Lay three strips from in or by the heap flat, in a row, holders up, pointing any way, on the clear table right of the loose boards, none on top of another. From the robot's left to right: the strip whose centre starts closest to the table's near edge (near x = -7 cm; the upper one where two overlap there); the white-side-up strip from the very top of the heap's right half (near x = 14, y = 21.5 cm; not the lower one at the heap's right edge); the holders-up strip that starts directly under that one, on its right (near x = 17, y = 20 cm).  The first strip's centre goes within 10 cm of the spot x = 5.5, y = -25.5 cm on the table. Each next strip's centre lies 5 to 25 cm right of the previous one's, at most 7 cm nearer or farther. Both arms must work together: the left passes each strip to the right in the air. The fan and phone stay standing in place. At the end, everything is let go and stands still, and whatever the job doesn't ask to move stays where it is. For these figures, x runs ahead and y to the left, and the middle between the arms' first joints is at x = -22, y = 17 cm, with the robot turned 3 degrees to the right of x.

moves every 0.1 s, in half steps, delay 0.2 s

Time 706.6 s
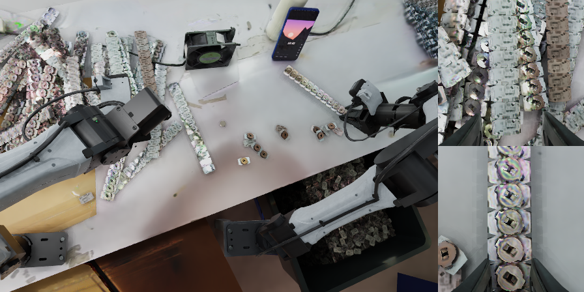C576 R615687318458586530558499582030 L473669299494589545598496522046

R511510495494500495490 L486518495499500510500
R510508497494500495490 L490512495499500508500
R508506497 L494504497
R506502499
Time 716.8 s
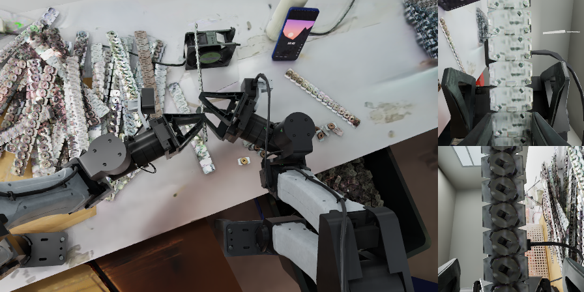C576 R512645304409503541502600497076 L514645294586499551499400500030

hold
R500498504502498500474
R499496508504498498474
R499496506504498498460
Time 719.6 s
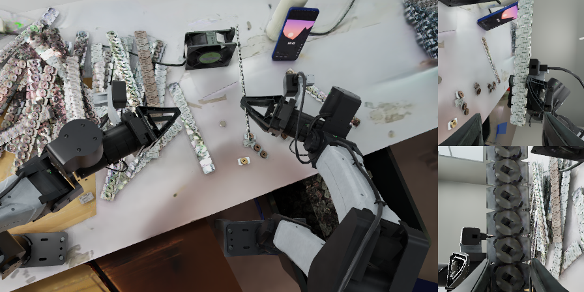C576 R537652308411518541523597508030 L499647297580525555527404506046

R638500418518462457490 L466544525490492543500
R636496416518456457490 L464544525490492545500
R628492416518452459490 L462544525490490545500
R614494420516450461490 L461542527490490545500
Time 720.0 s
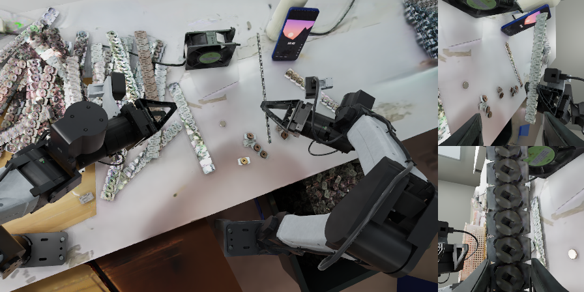C576 R551658309415531543540591514030 L496649299574539555541409509046

R591496428511452467490 L461546527490490545500
R562500441504458474490 L461552529490490547500
R544502456498466480490 L459556528488490547500
R547508472498474482490 L457556528488490547500
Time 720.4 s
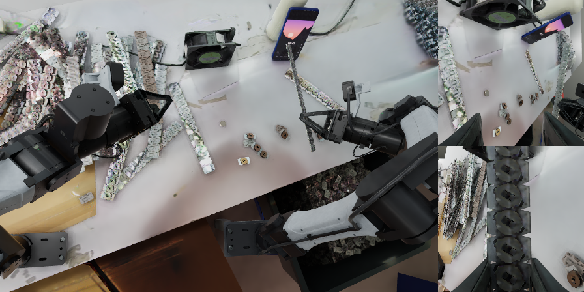C576 R576661305422551536562570535030 L493650304563554556557419513046

R554510481498480482490 L457552528490488547500
R559512489498482482490 L457550528490490547500
R559514495498484480490 L457550526489490549500
R560518502500484480490 L455550528489490549500
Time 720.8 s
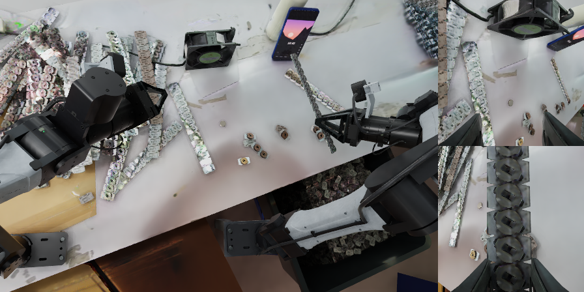C576 R587664305428562531569556547030 L489653308551566555570431518046

R558520503500486480490 L453550526489488549500
R560522508500486480490 L449550525487488549500
R557522511500488480490 L449550525487488549500
R557524515502488480490 L447548525489488549500
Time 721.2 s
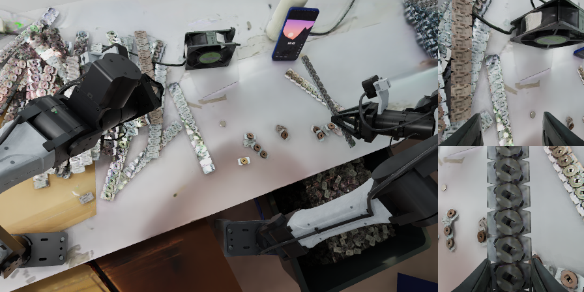C576 R598667309437571531573541554030 L487656311538575554579443522046

R557526517502488480490 L448548523489488549500
R554530519502490480490 L448550523489490549500
R554534521502490480490 L448548523489490549500
R550538525502490480490 L446550523489490551500
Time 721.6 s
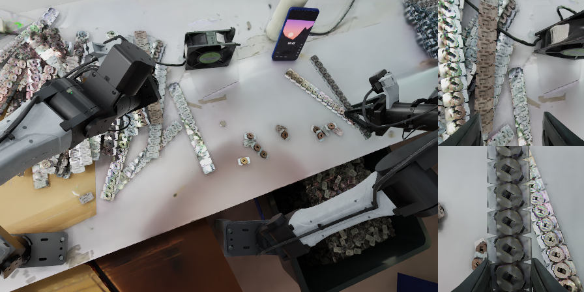C576 R610672315448579533575524562030 L483659316523582553587459527046

R550540529502490480490 L444550521489488551500
R527530515497494490490 L451542513490490541500
R517530514497494494490 L453542512490492539500
R511530513496494496490 L453540510491492537500
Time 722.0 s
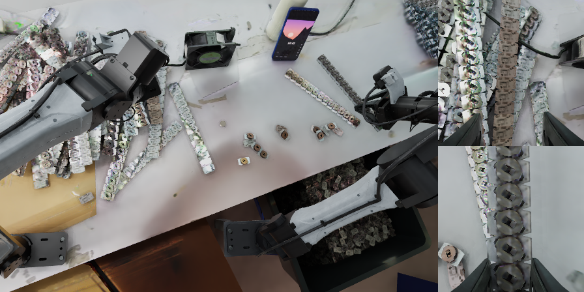C576 R623678322461585536574506566030 L479663320505586551592477531046

R510534517496494496490 L457540514493492535500
R497528510494496499490 L461538508493492531500
R487526507494496503490 L461538504493494528500
R482526504493498505490 L465536505494494524500
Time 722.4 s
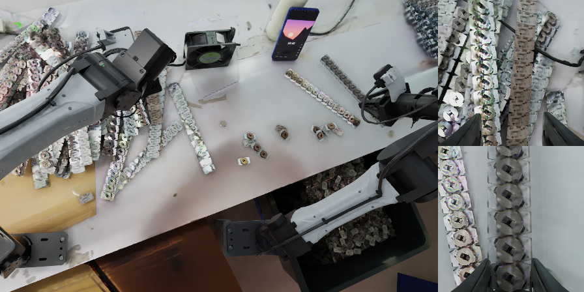C576 R628682326467586538573498568030 L477666322495587549593487533046

R480528502491498507490 L467536505494494524500
R476530500491500509490 L469536505494494522500
R474530498489500509490 L472536503494496522500
R474528496489500509490 L472534501494496522500
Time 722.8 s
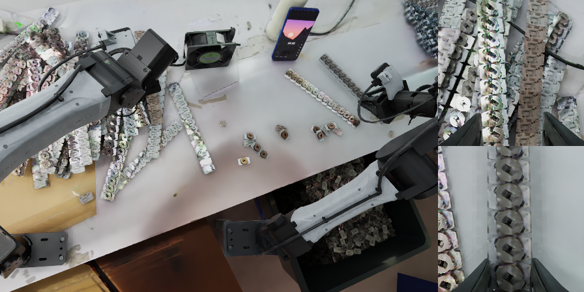C576 R629685329469587539572494569030 L476668323491587548594491534046

R472530493489500511490 L472534503496496522500
R471532491487500513490 L472532503496496520500
R469530485487502515490 L474530502496496518500
R467524483487502515490 L476526502496496518500
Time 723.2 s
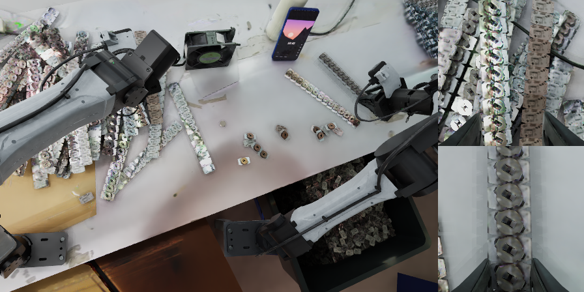C576 R629686331471587540571491570030 L475669323488587547594494534046

R469516483487502515490 L476526502497496516500
R468516481487502515490 L476526500495496516500
R468516481487502515490 L476526500495496516500
R466514481487502515490 L478522500495496514500
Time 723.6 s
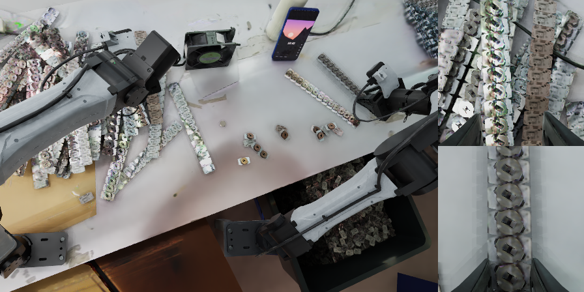C576 R630687331472587540571490570030 L475670323487587547594495535046

R468514481487502515490 L484512499497498510500
R474512481487502513490 L492502499
R483508486491502509490 L498496500
R491502491493502505490
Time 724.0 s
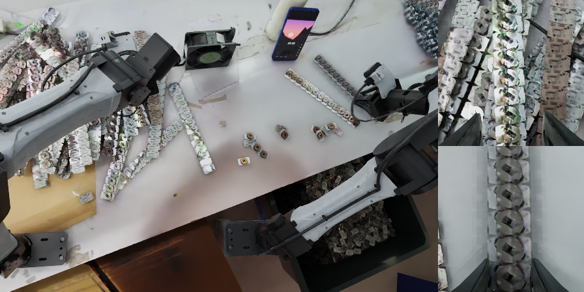C576 R627688330469587538571495571030 L472673323481587545593501536046

R498498496
hold
hold
R504498502
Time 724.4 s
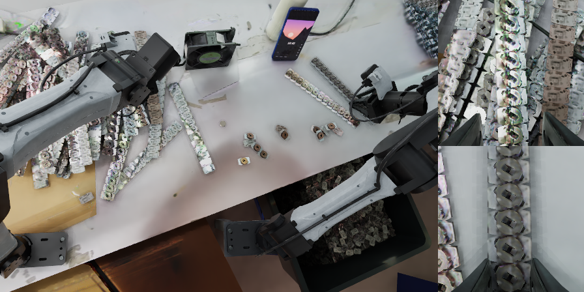C576 R625689329466587534572501570030 L471673323481587545593502536046

R504498502
R504498504
R504498504
R504498502
R504498504
R504498504
R504498504
R504498502
R504498502
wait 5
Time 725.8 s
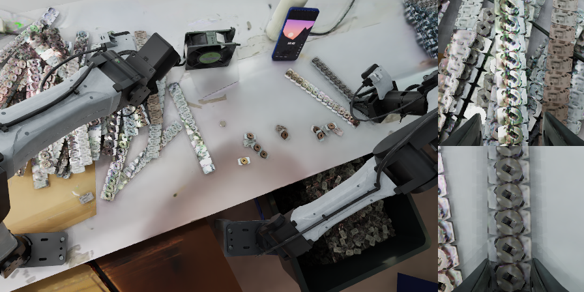C576 R625689329466587535572500570030 L471673323481587545593502536046

R500500500502500500520 L497512510497498510500
R500500500502500500520 L497524516494498518500
R500500500500500500518 L495528516492498519500
L485540509492498521500
L478538502492498521500
L480534502494498520500
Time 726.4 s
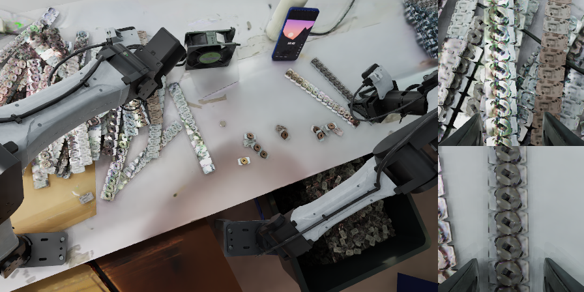C576 R626689329467587535572499570049 L473674327478587545593505536046

L484530504494498518500
L486528505495498516500
L486528503497498514500
L484530501497498514500
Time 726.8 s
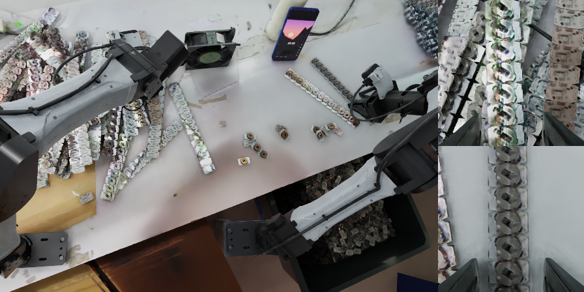C576 R626689329467587535572499570049 L472678327472586542592512537047

L484528499497498512500
L486524499497498510500
L488520499497498508500
L488516499497498508500
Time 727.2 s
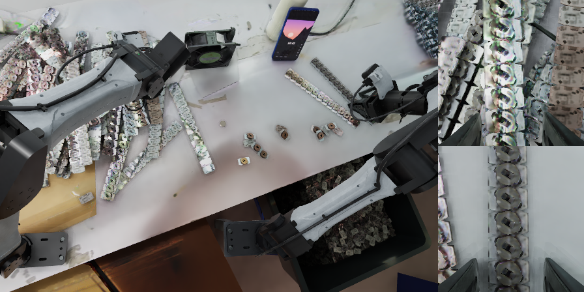C576 R626689329467587535572499570049 L472680327470586541592514537047

L488516499497498508500
L488516499499498508500
L488514499497498508500
L490508499
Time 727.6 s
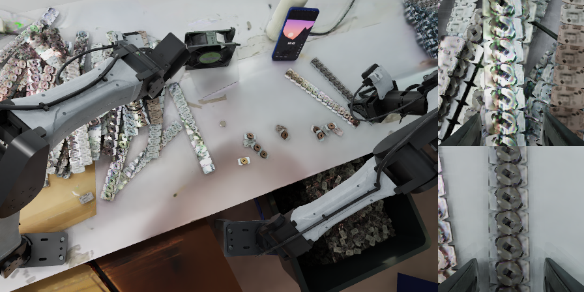C576 R626689329466587535572499570049 L471681328469586541592516537047

L494504499
hold
hold
hold
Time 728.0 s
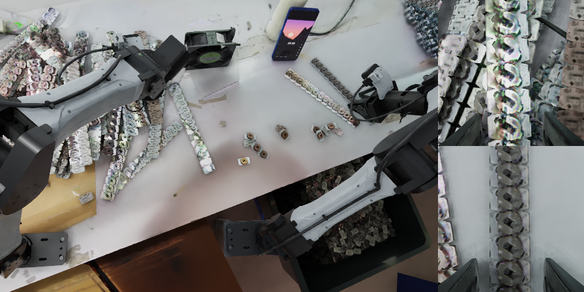C576 R626689329466587535572500570049 L470682327467585540591518537047

hold
hold
hold
L500500500500500498460
L500500500500500498460
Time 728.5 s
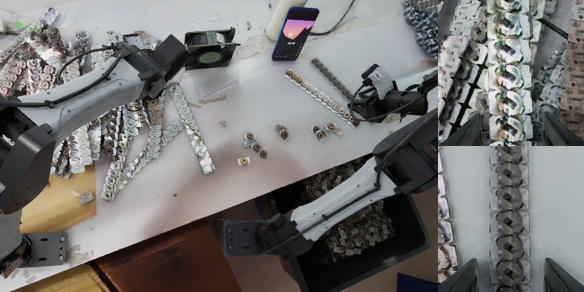C576 R626689329466587535572500570049 L470682327466585540591518537047

L500500500500500498472
L502500500500500498472
L502500500500500498472
R496484498 L502482498500502498490
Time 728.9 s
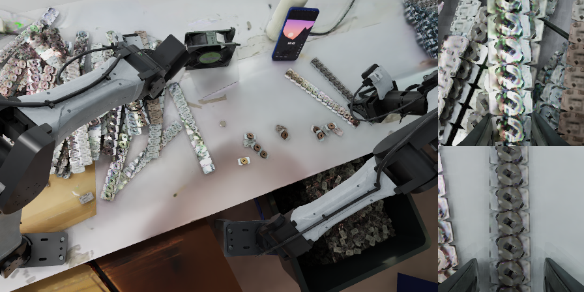C576 R626689329466587535572500570049 L470682327466585540591519537030

R494468497 L504466496500504498490
R483446492502494502514 L512442483500516498490
R473424489504492500514 L519420470498526496490
R459410486506486501521 L530410457499540494490
R447402483510482499514 L537416443497550494490
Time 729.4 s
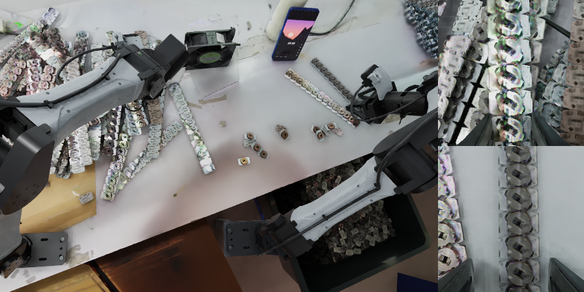C576 R623688327463587532571504570062 L470679327467585540592520534030

R432412478510478501507 L542440434495556493490
R420428470508476505500 L545460432492560495490
R418440470507476507500 L546472436493560493490
R418444470507474507500 L550472440495560491490
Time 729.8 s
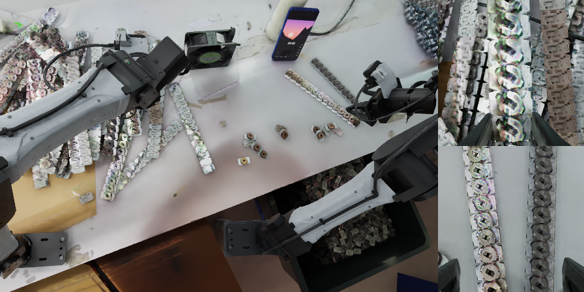C576 R616677324461587531565502576076 L473669318478587545598519511030

R416444470509474507500 L554472443497560490490
R416444470509474507500 L556472443497562488490
R415446468509474507500 L556474443497562488490
R415450468509474507500 L558474443497562486490
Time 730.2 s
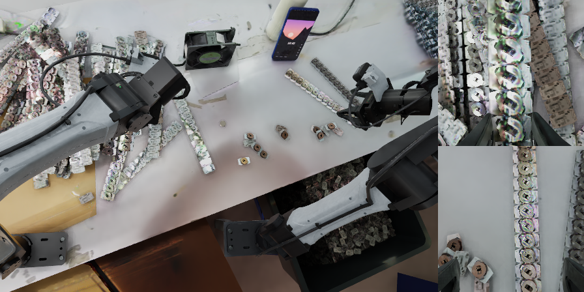C576 R605671319455585527556504583076 L478667309491589545597518483030

R415452466509474507500 L559476445497562486490
R415454464509474509500 L559476447497564486490
R415454464509476509500 L561476451497564486490
R415456464509476509500 L563474454497564486490
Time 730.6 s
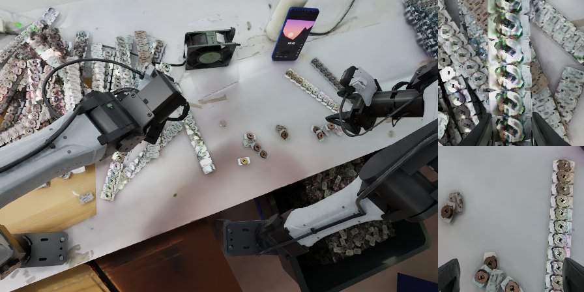C576 R593666314449583522545504589076 L483666301505591542589515457030

R413456462509476509500 L564474456497564486490
R413456462509474509500 L564474458497564484490
R413458462507474509500 L566472462497564484490
R415460462507476509500 L567468466497566484490
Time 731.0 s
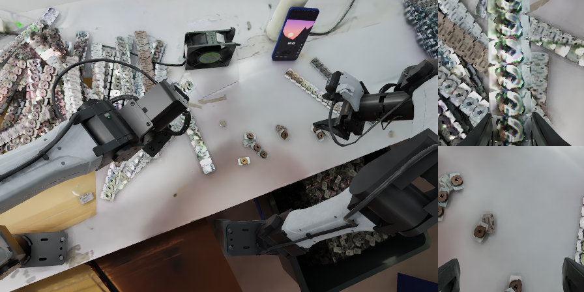C576 R581662308444581518534503594076 L490666296517592535574511434030

R413462460505476511500 L571464470499566484490
R414462458505476511500 L578460477500566482490
R414462458505478511500 L578466481497566484490
R414462458505478511500 L576478481493568487490
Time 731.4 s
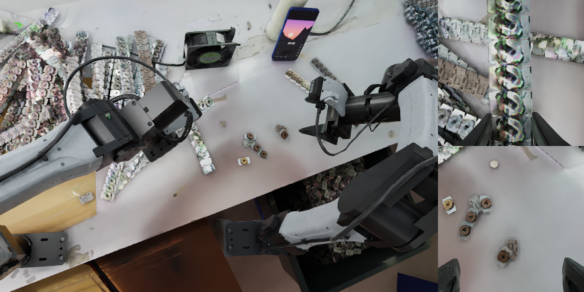C576 R571658304441580513524502597076 L495664294527592528557508418030

R416464456505478511500 L572482485491568489490
R416466458505478511500 L571480489491568489490
R416474458505480513500 L569476494491566489490
R419480462503482510500 L562478498491562489490
